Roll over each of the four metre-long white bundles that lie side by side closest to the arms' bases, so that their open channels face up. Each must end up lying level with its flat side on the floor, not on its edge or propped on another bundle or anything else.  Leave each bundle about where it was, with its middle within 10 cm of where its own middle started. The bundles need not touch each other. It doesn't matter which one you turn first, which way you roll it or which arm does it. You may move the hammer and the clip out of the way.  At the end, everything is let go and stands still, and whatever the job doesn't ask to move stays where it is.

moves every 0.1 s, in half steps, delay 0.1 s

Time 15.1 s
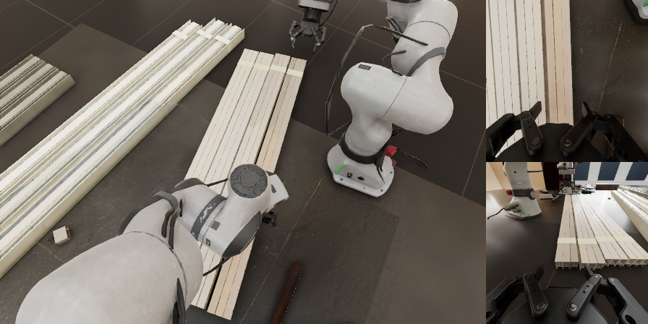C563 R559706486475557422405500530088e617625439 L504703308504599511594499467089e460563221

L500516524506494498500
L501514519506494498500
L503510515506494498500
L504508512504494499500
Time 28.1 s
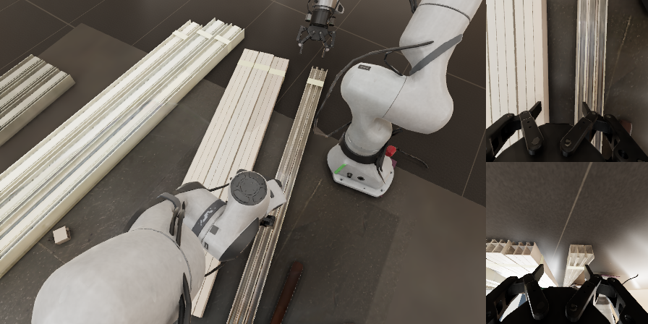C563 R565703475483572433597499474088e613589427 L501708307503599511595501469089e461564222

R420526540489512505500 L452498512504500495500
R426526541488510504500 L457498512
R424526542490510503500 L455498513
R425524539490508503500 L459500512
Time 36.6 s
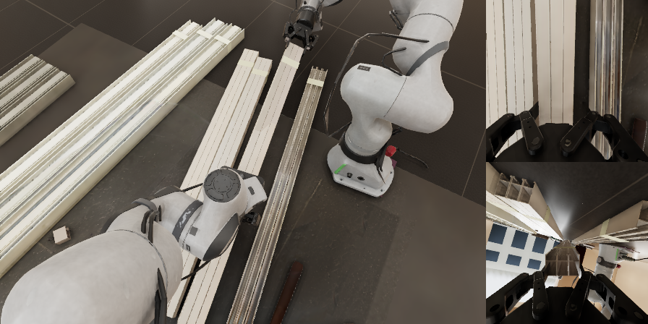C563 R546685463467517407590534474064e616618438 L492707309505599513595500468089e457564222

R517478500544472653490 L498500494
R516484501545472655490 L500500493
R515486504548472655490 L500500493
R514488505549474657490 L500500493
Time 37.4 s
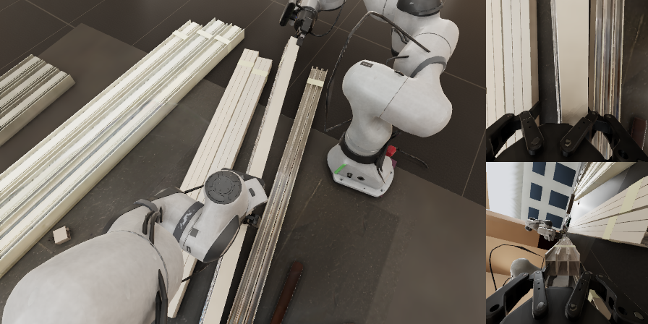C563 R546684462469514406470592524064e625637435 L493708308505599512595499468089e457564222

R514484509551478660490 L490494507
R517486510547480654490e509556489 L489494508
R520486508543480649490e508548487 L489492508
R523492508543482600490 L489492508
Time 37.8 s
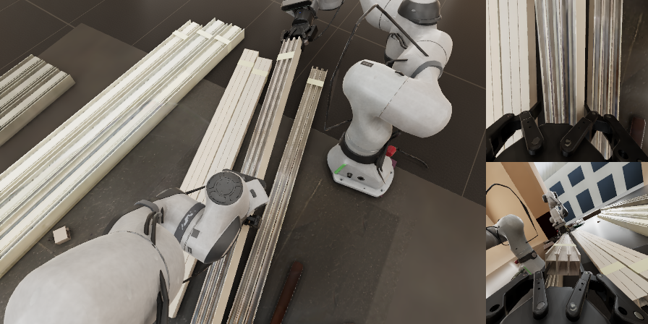C563 R544684462469516406414537535064e625643435 L493708307505599512595499468089e457564222

R523494508544486554490 L490492510
R521502509548492519490 L493494507
R520512510554494503490e552420480 L496496505
R518524512558496495490e557400476 L498498504
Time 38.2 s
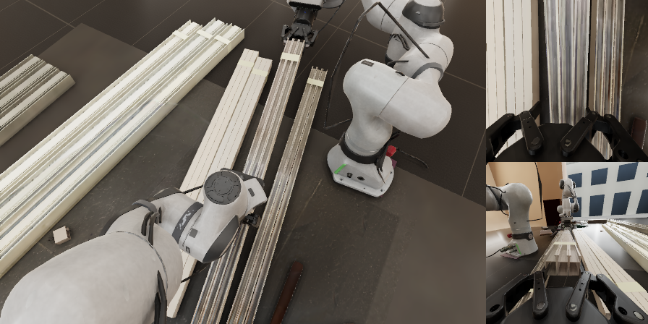C563 R545686463469525408406505533064e628643433 L492708308504599513595500469089e457564221

R521534515562498487490
R523540515564498483490
R524542517564496483490
R524544517563496484490e551404458 L504502499
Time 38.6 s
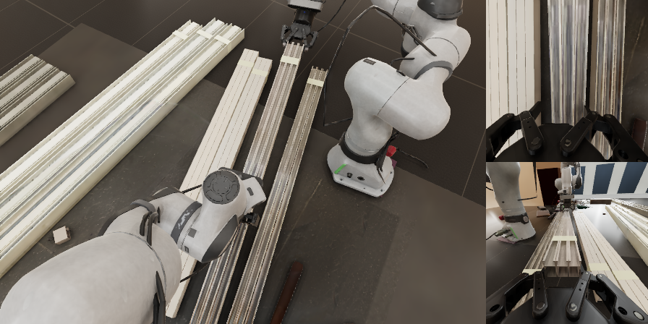C563 R545692464473550418406503533064e634633430 L492707309504599513595500469089e457563221

R523540518559496487490e547410456 L504504499
R522526516547496490490 L505504496
R521518515543496491490 L505504496
R517514517539496492490 L505504496
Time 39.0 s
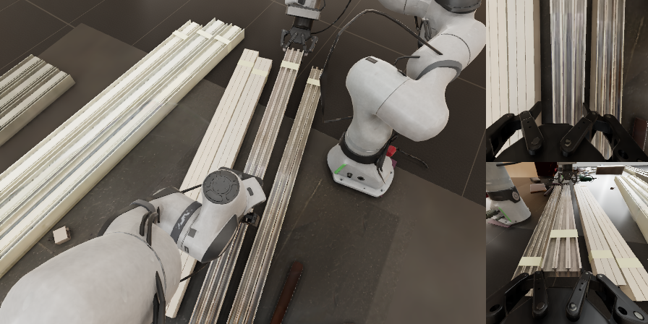C563 R547699465477570432406502533064e639624426 L492707309504599513595500469089e457563221

R516514518537496493490 L505504496
R513510518534498493490 L505504496
R511506519534498493490 L503504498
R507504520534500493490 L504504499
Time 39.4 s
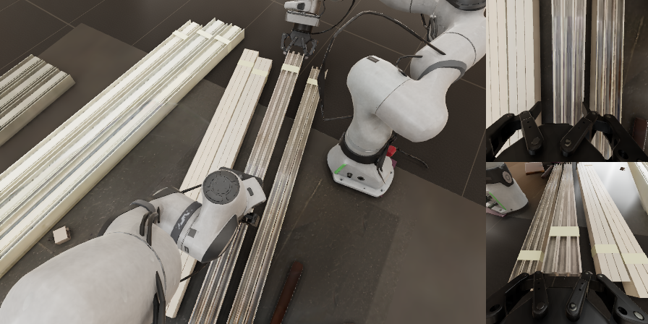C563 R548703465482579442405502532064e642619423 L492707309504599513595500468089e457563221

R504504522537502493490 L504502499
R499498523531504495490 L504502499
R495490521525506497490 L504502499
R492484520519508499490 L504502499
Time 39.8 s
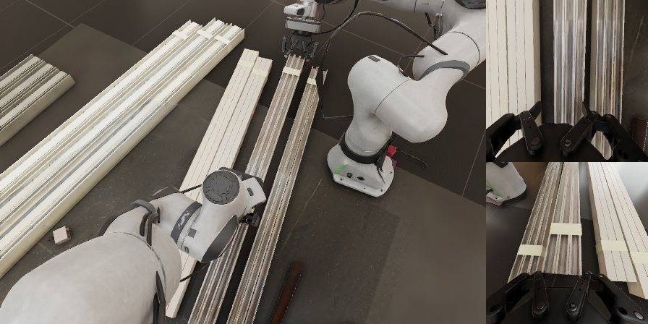C563 R550707465487586450404502529064e644616421 L492707309504599513595500468089e457563221

R492484523514508499490 L504502499
R490482524514508499490 L504502499
R489482525513508501490 L504502499
R490482524513508501490 L504502499
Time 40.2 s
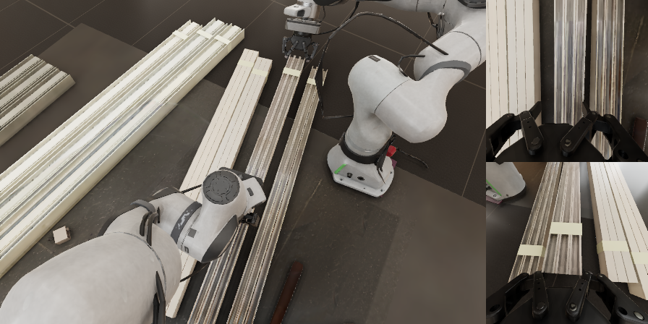C563 R550707465487587453404502529064e644615420 L492707309504599513595500468089e457563221

R494484522508508501490 L504502499
R500490520506508501490 L504502499
R502494516503506500490 L504502499
R502496513 L504502499
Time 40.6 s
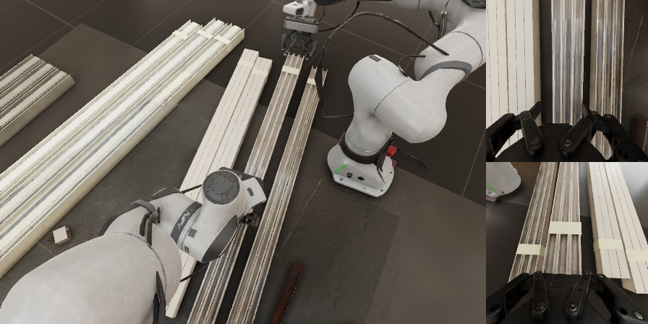C563 R549705467487589457405501530064e645614419 L492707309504599513595500468089e457563221

R499498508
R496498505
R494500505
R494500502
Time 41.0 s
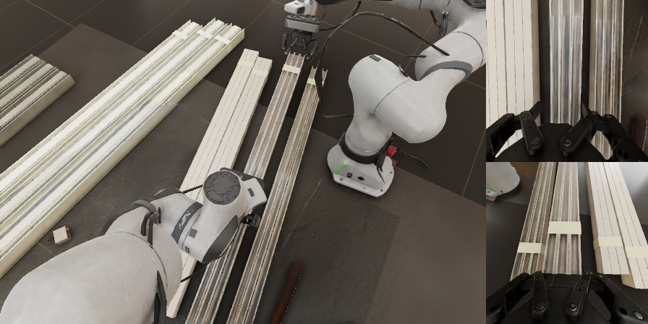C563 R550705468487590458405501532064e645614419 L492707308505599513595500468089e457564221

R494500502
R491510501
R490522500
R490534500
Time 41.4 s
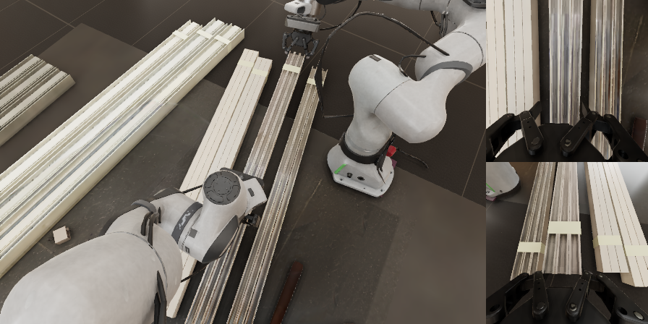C563 R550705468486590458405500532064e645614419 L492707308505599513595500468089e457564221

R488544501
R489550498
R489552498
R490550497
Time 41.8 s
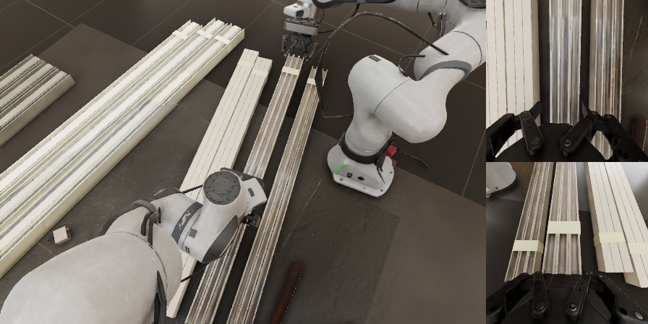C563 R549709469486590458406501533064e644615420 L492707308505599513595500468089e457564221

R492548496
R491546494
R493544493
R493534493
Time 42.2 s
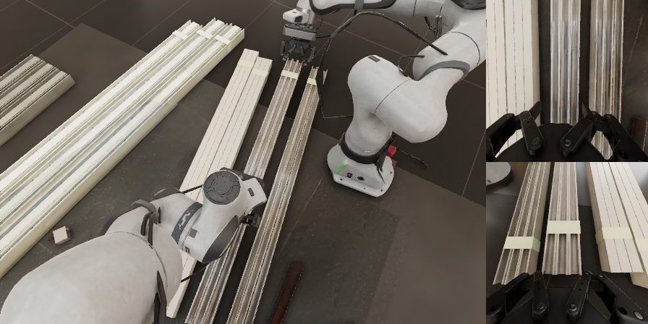C563 R549715469486590458406501534064e644618421 L492707308505599513595500468089e457564221

R493526493
R493516493498496501516
R493512493498496501516
R494508495498496501516
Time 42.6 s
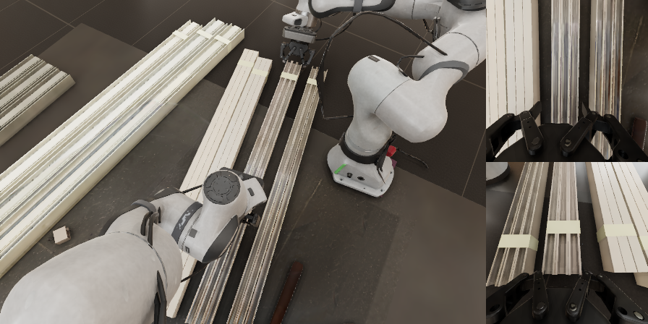C563 R549717470485590458406500535066e644619422 L492707309505599513595500468089e457564221

R499504491497492502511
R504490495497488502500
R508474501496488501500
R505452504485488503500 L478500501
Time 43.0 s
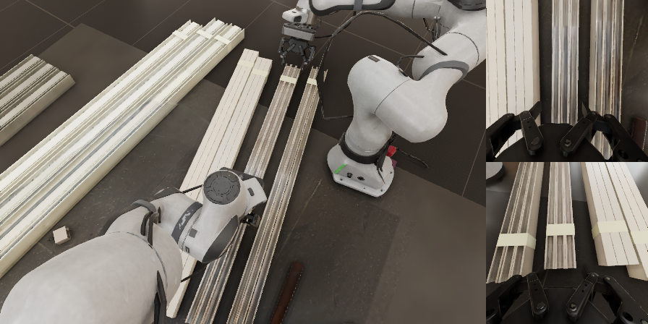C563 R548715473483590460407499537080e643619422 L492707309505599513595500468089e457564221

R501438502473486507500 L460500502
R478454514469484508508 L435500505
R457478526465480510508 L415500505
R439500532467478512506 L406500503
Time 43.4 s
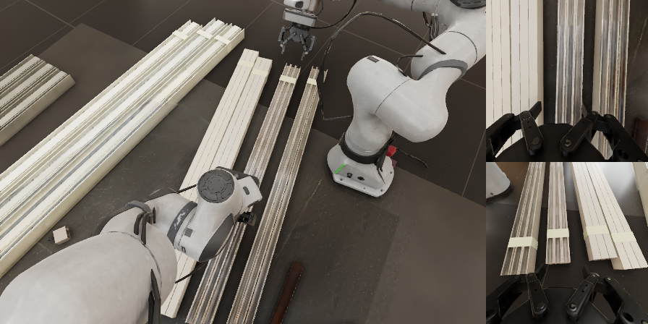C563 R546705477479586454408500540085e640619425 L488707309505599513595499470089e456564221

R427518535467478512500 L411500500
R429528531467480512500 L423500496
R441530528471480511500 L437500494
R455526523474482512500e387536549 L450500492
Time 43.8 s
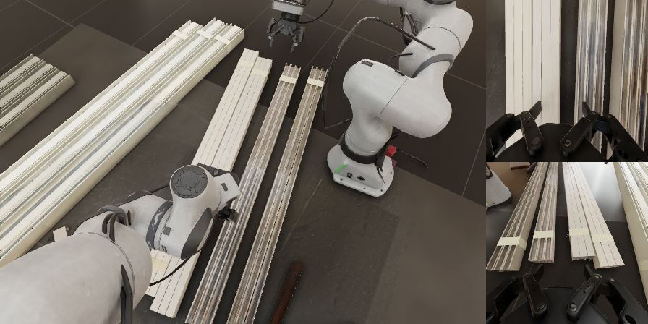C563 R534704485477579443408501538088e625623435 L475707311504599513596500471089e452564220

R478520511480482510500e417518532 L466500490
R489514508483482510500 L471500491
R494508505486482508500 L475500489
R495506504486482508500 L475500489500504500500
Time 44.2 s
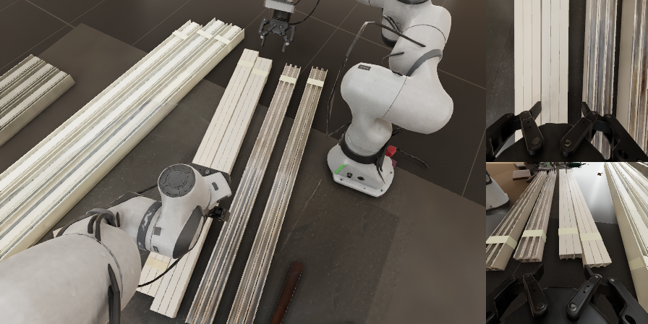C563 R527707489475573437408501538088e613628440 L471707312504599513596500470089e450564220

R494510499486482508500 L476500490
R495512496486482508500 L476500490
R496512495489484508500e437504511 L477500489
R496510495489484508500e437502511 L479500491
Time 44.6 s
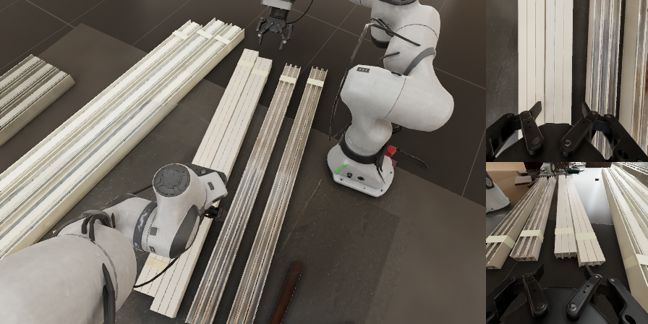C563 R524707491474570433407502538088e606630442 L468707312505599513596499471089e449564220

R500508497490482507500 L479500491
R508502497494482505500 L481500491
R510498493495482504500 L486500491
R515496489498482504500 L489500491
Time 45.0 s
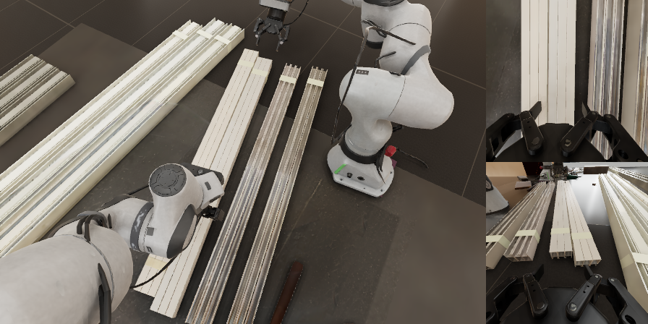C563 R522709493472567431408502538088e600631443 L467707312505599513596499471089e449564219

R517498486498482504500 L490500490
R520500483496482505500 L490500490
R520500483496482505500 L493500490
R515500487498484504500 L496500491
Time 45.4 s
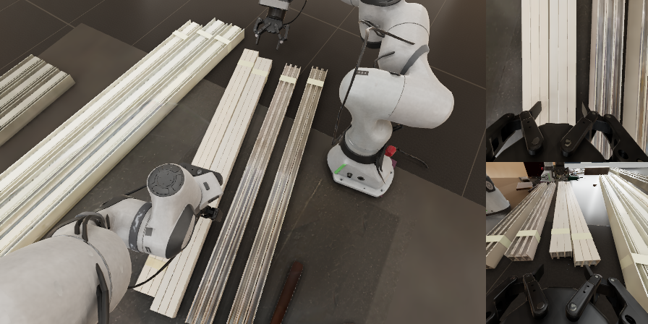C563 R522708493473566430407502537088e598631443 L466708312505599513595499470089e448564219

R509500491501488504500 L500498493
R505498496501492502500 L502498496
R504496499 L500496497
R503496500 L499496498
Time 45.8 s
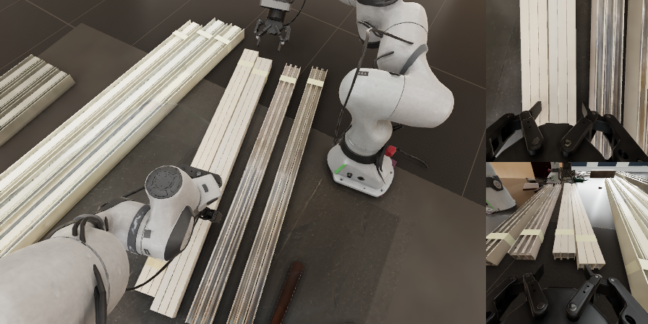C563 R523709491476565428405500532088e597632443 L465708311505599513595499469089e448563219

L497496500
L497496500
L497496500
hold
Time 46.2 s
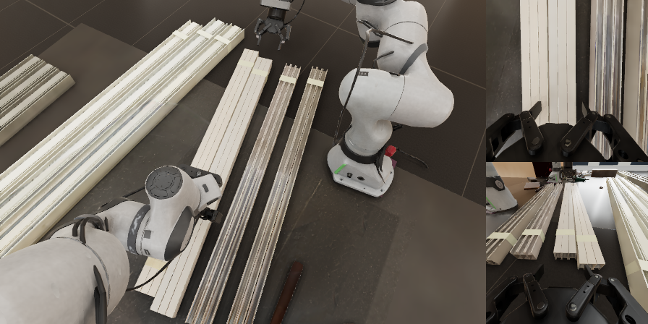C563 R524708491477566428405500531088e596631443 L465708311505599513595499469089e448563219

hold
hold
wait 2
R499530498
R499560498
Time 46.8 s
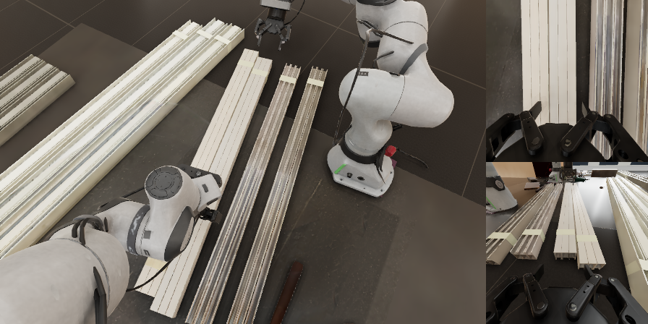C563 R524708491477566428405501531088e596631443 L465707311505599513595500469089e448563219

R498574497
R491578501
R486558498
R484538494505502504500e507498500
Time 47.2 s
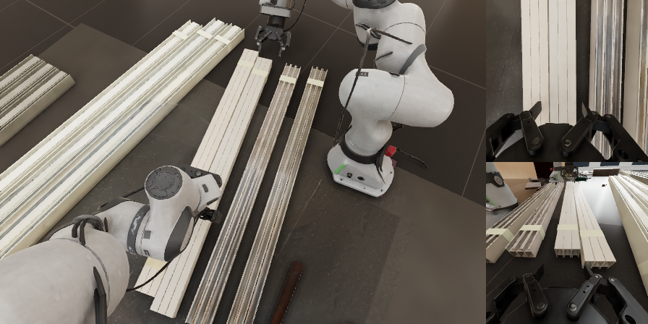C563 R525716489478564426405502530088e596634443 L465707311505599513595500469089e448563219

R482516486507502503500e522478499 L500502500
R483498473
R487488465
R485482452
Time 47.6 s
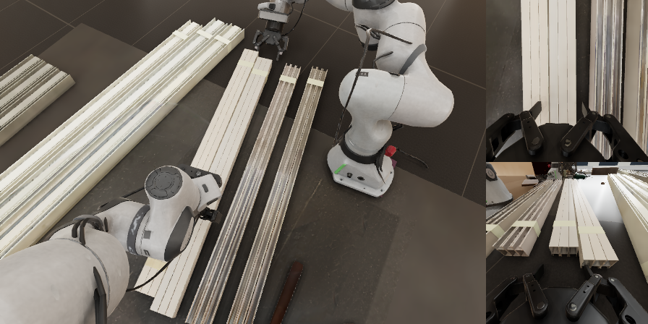C563 R522719488477565428405500531088e597633443 L465707311505599513595500469089e448563219

R484480440 L501502502
R481482432
R479484429
R476484426
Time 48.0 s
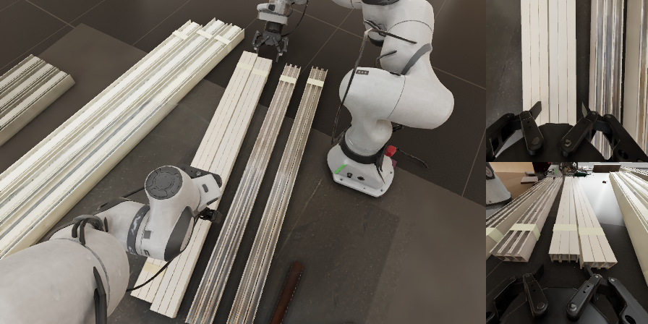C563 R521718484477567429405500531088e601629443 L465707311505599513595500469089e448563219

R475484427
R475484427
R478486439
R482486454 L501502502
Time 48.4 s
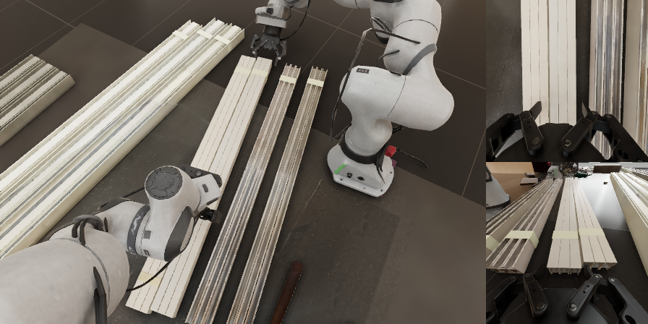C563 R520717478477566429405500530088e605627442 L465707311505599513595500469089e448563219

R491500484e504496499 L501504502
R498514511 L502504503
R499514508498502501460 L502504503
R495510506498500501460 L501502504
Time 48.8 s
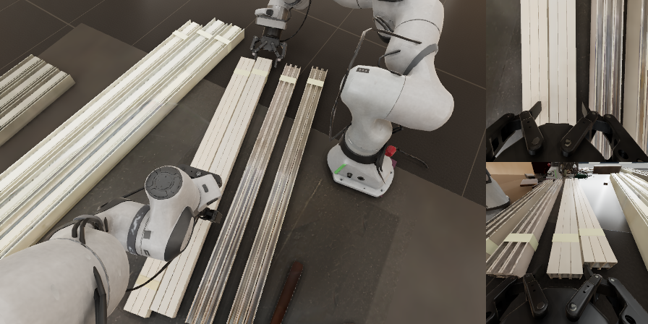C563 R520718476477566428405501531086e607626442 L465707310505599513595499469089e448563219

R490504503500500503460 L501502504
R488500501500500503460 L501500504
R493500497500498503460 L502500506
R495500496500498503460 L501500504
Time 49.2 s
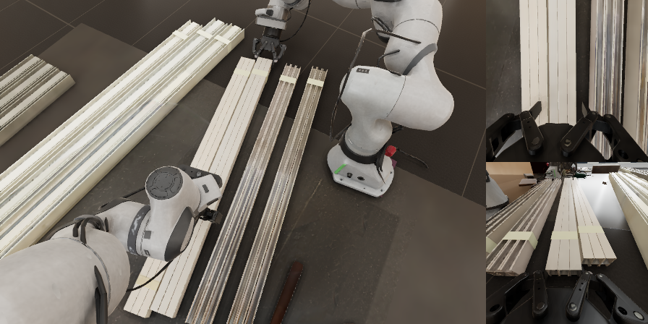C563 R520718477477566429405501532064e606626442 L465708310505599513595499469089e448563219

R494472495495498504460 L501500504
R494446492491498504460
R492416486483498507490
R490388480477498509490
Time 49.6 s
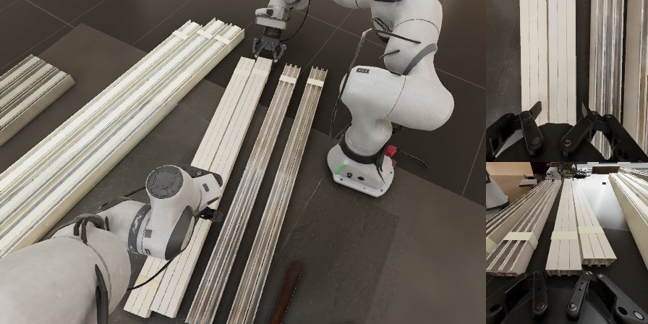C563 R520717477477565428405501532064e606626442 L466708311505599513595499469089e448563219

R489390478477498509490
R492386471473500510490
R494382465467500512490
R497392465468500511490
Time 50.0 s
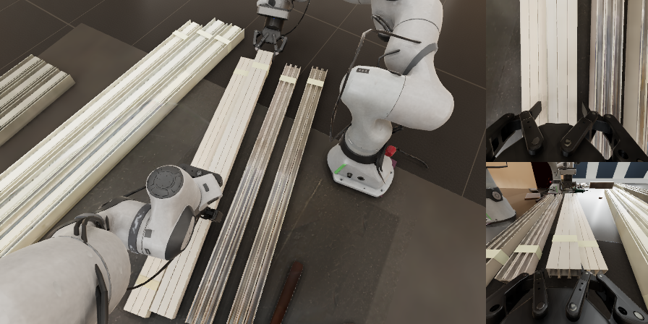C563 R519706475474557422405500531064e605625442 L466708311505599513595499469089e448564219

R502390462462500512490 L509500496
R507386455456502514490 L519500492
R505406462464502511490 L519500492
R507416463459502512490 L528500487
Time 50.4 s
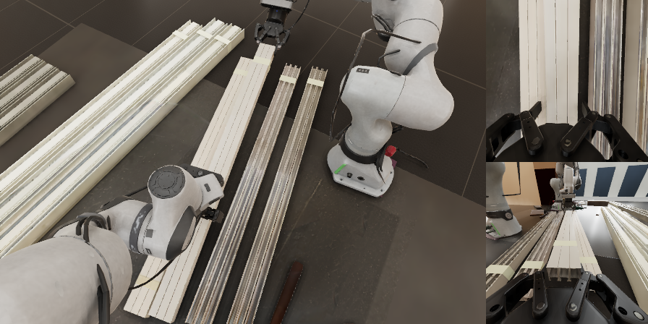C563 R520694471472543414405500531064e605625442 L467708311505599513595499469089e449564219

R507424463456500514490 L534500483
R506434464452500515490 L535500480
R504448468452500515490 L532500479
R501460477451508476490e484530504 L519498482
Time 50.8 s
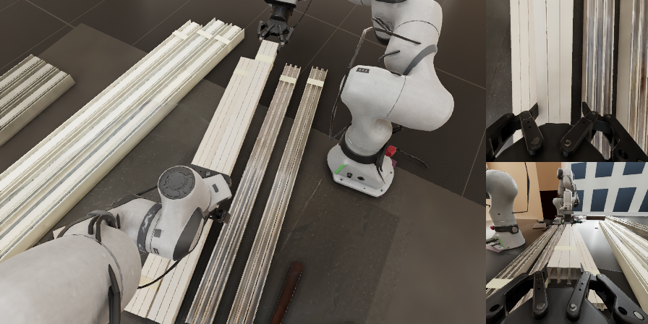C563 R523687467470528409405500531064e606628442 L472708311505599513595499469089e450564220

R496464484450516437490e476502505 L514498482
R489468491448520397490 L511498485
R483466497449520371490 L512496486
R482466503450520356490 L515494487
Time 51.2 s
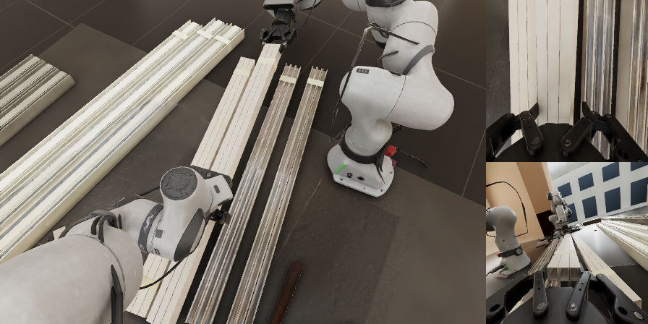C563 R524687464468513406413536534064e604630442 L472709310504599512595499469089e451564220

R485470506452520347490 L516494488
R489474508452520345490e471460501 L516492491
R493480507452520345490e476466500 L513490493
R496484508451522343490 L508490494
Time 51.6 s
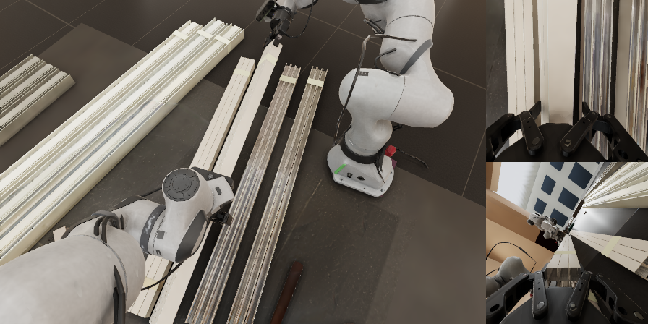C563 R523684464469512406464591523064e599625443 L473709309504599512595500469089e451563220

R499488508451522343490 L502494496
R499486508451520343490 L498498497
R497484507451520343490
R496480505451520340490e476470498 L498504497
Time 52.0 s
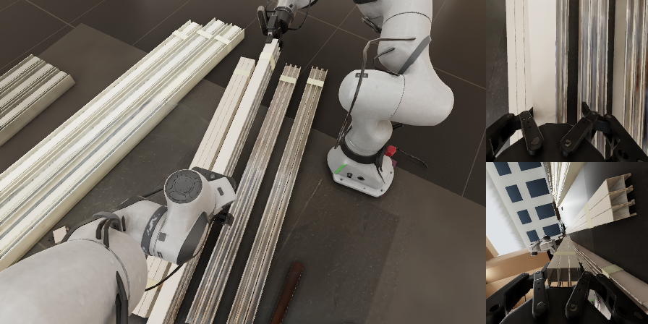C563 R523685464468512406539592498064e596622443 L474707309504599513595500468089e452562219

R498478504450520341490e482474496 L499504498
R500480503450520346490
R501482502450522351490
R501488502476520389490
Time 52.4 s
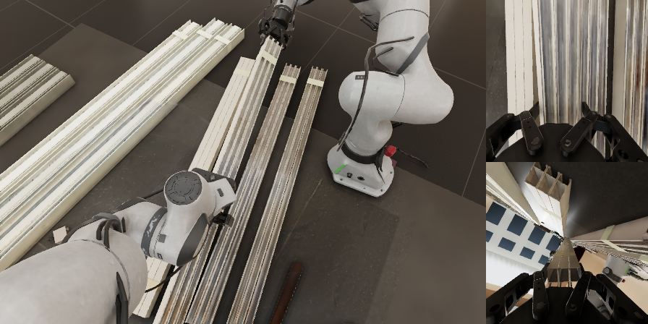C563 R522685465469514406589538477064e592618442 L474708308504599513595500469089e452562219

R500490503503514429490e513430483
R500500503528510453490e524406475 L495500504
R504514505543508464490 L495500504
R510524503549506469490 L497500502
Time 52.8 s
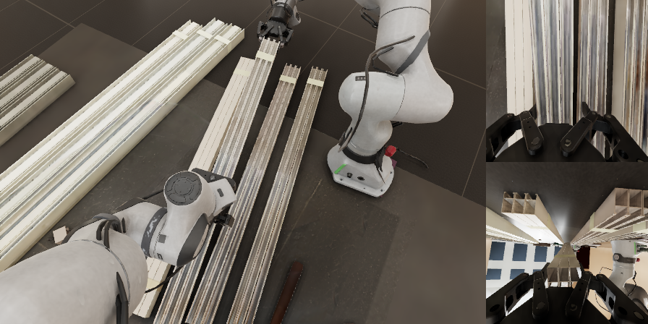C563 R521686466470526408595506471064e590611441 L474708308504599513595500469089e452562219

R516530501552506470490
R519538499553504471490
R522542499555504473490
R523544498556502475490
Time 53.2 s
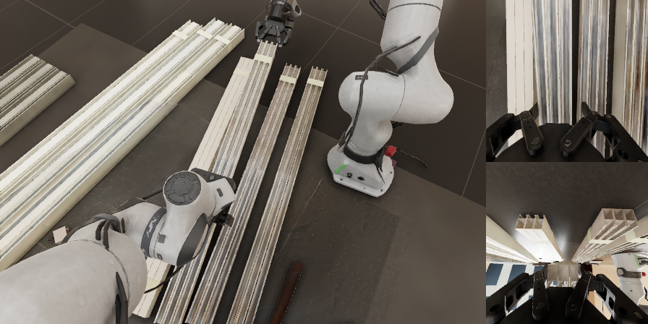C563 R520692468473551419595502469064e591597436 L474708308505599513595500469089e452562219

R525542497554502479490e517400438
R525528494542500482490e518422450
R527522493535500484490
R526518491531502485490
